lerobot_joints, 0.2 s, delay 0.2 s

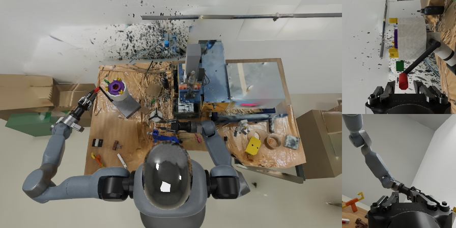R joints -62 67 12 105 19 24 -63, 320 73 241, 3 99 16, 90 -10 43, 25. L joints 70 -13 -14 -74 32 -38 -38, 539 464 224, 85 -53 0, 0 0 -100, 40. Camera -16 -15 1283, 36 1 -93, -1 -100 -1
{"right_j1.pos": -62.0, "right_j2.pos": 66.6, "right_j3.pos": 11.7, "right_j4.pos": 105.4, "right_j5.pos": 19.3, "right_j6.pos": 24.1, "right_j7.pos": -63.1, "right_grip.pos": 24, "left_j1.pos": 69.7, "left_j2.pos": -13.0, "left_j3.pos": -13.7, "left_j4.pos": -74.3, "left_j5.pos": 32.2, "left_j6.pos": -38.2, "left_j7.pos": -38.3, "left_grip.pos": 38}

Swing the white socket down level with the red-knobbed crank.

{"right_j1.pos": -62.0, "right_j2.pos": 66.6, "right_j3.pos": 11.7, "right_j4.pos": 105.4, "right_j5.pos": 19.3, "right_j6.pos": 24.1, "right_j7.pos": -63.1, "right_grip.pos": 24, "left_j1.pos": 67.6, "left_j2.pos": -13.9, "left_j3.pos": -13.2, "left_j4.pos": -74.3, "left_j5.pos": 32.2, "left_j6.pos": -38.2, "left_j7.pos": -36.5, "left_grip.pos": 38}
